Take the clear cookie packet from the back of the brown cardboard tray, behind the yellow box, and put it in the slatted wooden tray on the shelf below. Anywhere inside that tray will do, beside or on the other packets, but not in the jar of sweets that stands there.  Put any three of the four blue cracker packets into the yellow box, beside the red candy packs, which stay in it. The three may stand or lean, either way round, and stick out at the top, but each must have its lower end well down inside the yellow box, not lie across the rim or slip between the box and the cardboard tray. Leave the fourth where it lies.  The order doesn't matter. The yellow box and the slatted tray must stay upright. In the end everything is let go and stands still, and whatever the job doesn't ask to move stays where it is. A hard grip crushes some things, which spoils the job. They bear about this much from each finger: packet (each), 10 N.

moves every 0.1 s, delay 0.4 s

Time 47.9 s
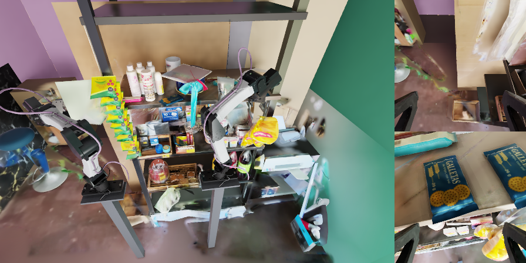C540 R563620465498557582600508498089 L326646455495555583599493511090

R493497504503496501500
R493497504502496501500
R494498503502497501500
R495498503502497501500
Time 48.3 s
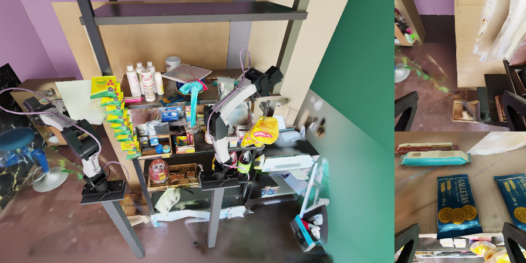C540 R562616469490550586599501510089 L326646455495555583599493511090

R497499502
R498500501
hold
hold
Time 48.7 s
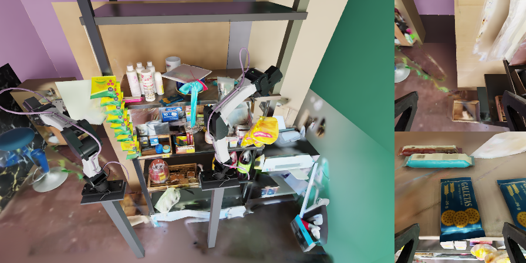C540 R561615470488549586599501513089 L326646455495555583599493511090

R500502500
R500502500
R501502500
R500502500
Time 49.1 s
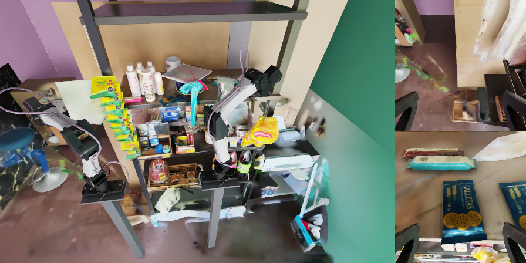C540 R560615470487548587599501514089 L326646455495555583599493511090

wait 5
R500506504497498500491
R500511509495496499491
R500517512493494499494
R503521512492495498500
R505521509493497497494
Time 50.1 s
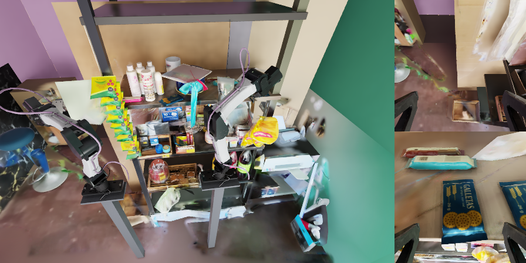C540 R560615471486548587599502515087 L326646455495555583599493511090

R505520506495499497494
R506517503497501497500
R506515502498502497500
R504507500499502496500
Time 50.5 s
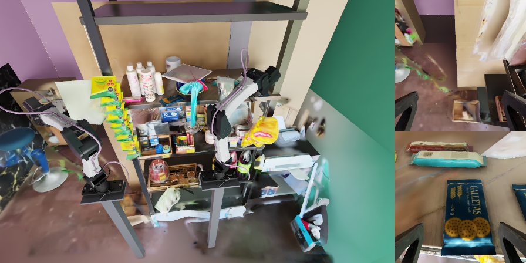C540 R558619475479551583597503523079 L326646455495555583599493511090

R502502499499502496500
R503502498498502497500
R503502498498503498500
R503502498498503498500
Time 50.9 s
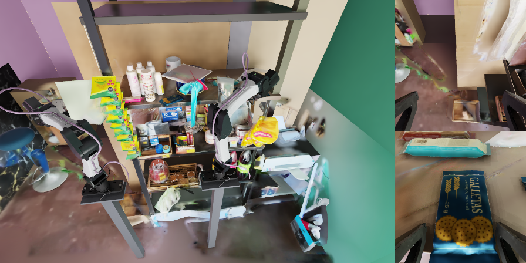C540 R558625477477553582597503525074 L326646455495555583599493511090

R503502497498503498500
R502501497498502499500
R501501498
hold
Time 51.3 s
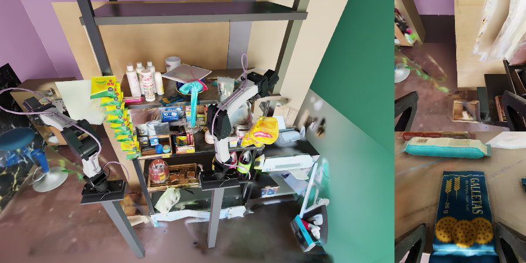C540 R559625477478553582597502525074 L326646455495555583599493511090

hold
R501501499499501500484
R501501499499501500484
R500500499499501501491
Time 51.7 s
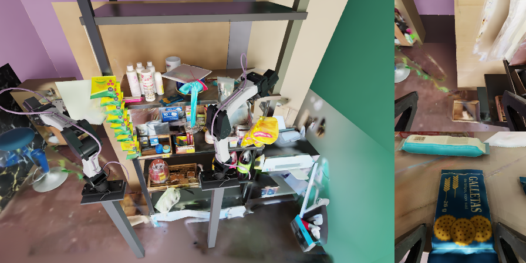C540 R559625476479554581597501524074 L326646455495555583599493511090

hold
hold
hold
hold
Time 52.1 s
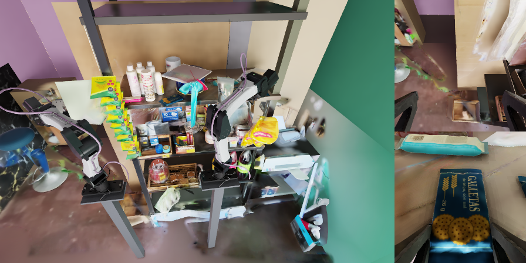C540 R559625476480555581597501523060 L326646455495555583599493511090

hold
R500494498
R501488496501499500500
R502480488503502499500
R503475482505503497500
R498476469502511491500
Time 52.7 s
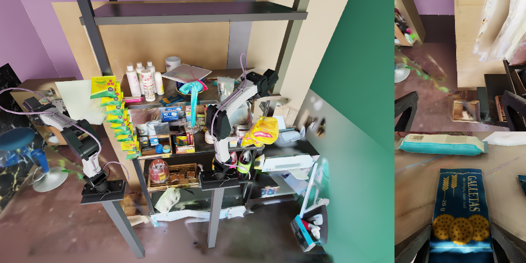C540 R559625476481555581597502522060 L326646455495555583599493511090

R490477461499517484500
R483482451496524478500
R481484443494531473500
R485497441492530474500
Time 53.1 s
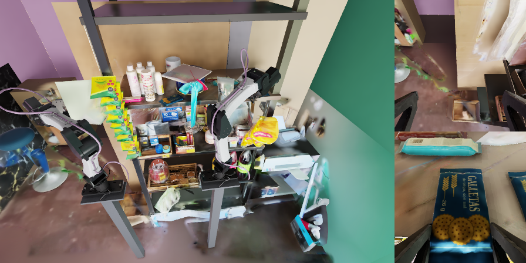C540 R561621471486556581599502516060 L326646455495555583599493511090

R491510444490528477500
R495526457487515483500
R498537469484505487500
R496540484485494490500
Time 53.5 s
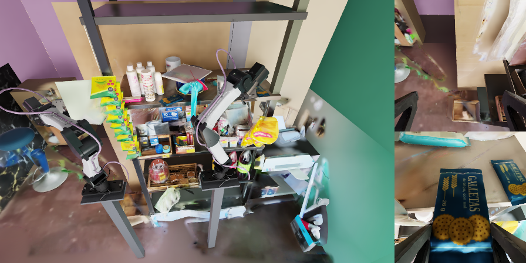C540 R553614454518559579597478494060 L326646455495555583599493511090

R487541497485481492500
R477538508487469494500
R483522510493478494500
R481520513494478494500
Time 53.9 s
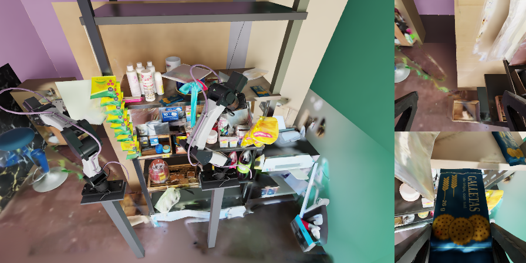C540 R546623439536565567592462487060 L326646455495555583599493511090

R475521516494478493500
R471528520493478494500
R470531521492483491500
R465533523490485489500
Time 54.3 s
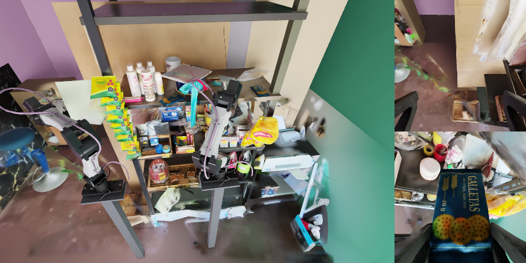C540 R538636440517575563589461523060 L326646455495555583599493511090

R448535523490479483500
R440538521490479479500
R433540518495481473500
R430541516499483470500
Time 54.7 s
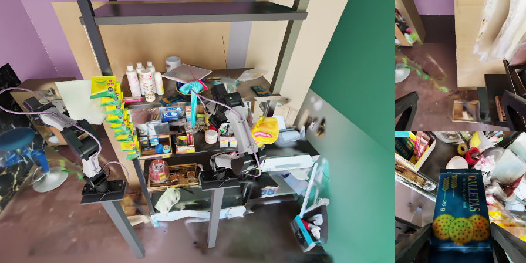C540 R526646443501583556571460558060 L326646455495555583599493511090

R430540514504485470500
R435538513507488472500
R445530513509491478500
R453521513510493484500
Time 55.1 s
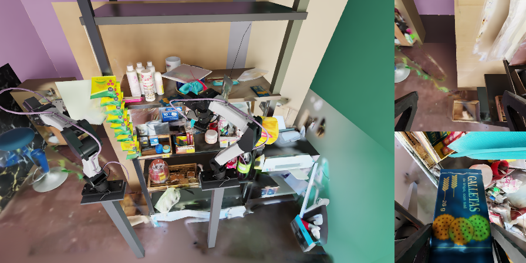C540 R503661447513590542532456584060 L326646455495555583599493511090

R464513512509495490500
R473509510507496492500
R484504507506497495500
R491500505504498498500
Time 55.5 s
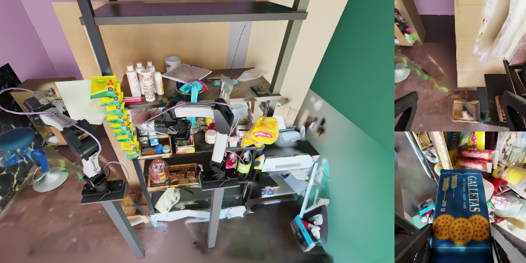C540 R483674450535582546505449586060 L326646455495555583599493511090

R497498504503498499500
R498497504503498499500
R498497503503498499500
R498497503
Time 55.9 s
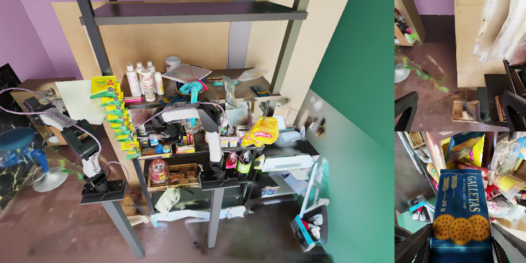C540 R477677451539577549500446584060 L326646455495555583599493511090

R498498502
R498499501
hold
hold
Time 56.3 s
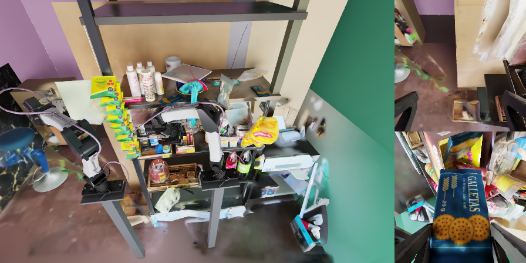C540 R477677452539577551500445583060 L326646455495555583599493511090

hold
hold
hold
hold
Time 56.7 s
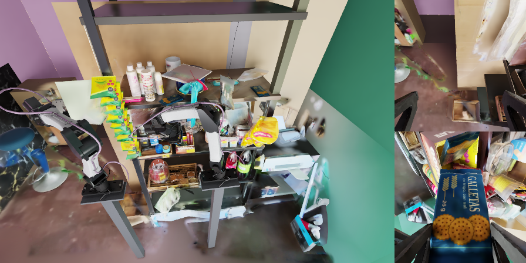C540 R476676452539576553499443582060 L326646455495555583599493511090

hold
hold
hold
hold
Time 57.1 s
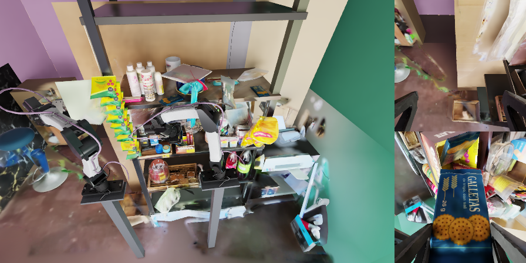C540 R476676452539575553498443582060 L326646455495555583599493511090

hold
hold
hold
hold
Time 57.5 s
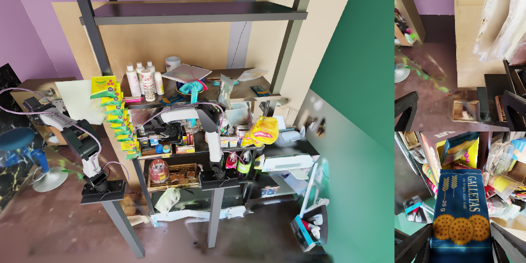C540 R476676452539575553498443582060 L326646455495555583599493511090

hold
hold
hold
hold
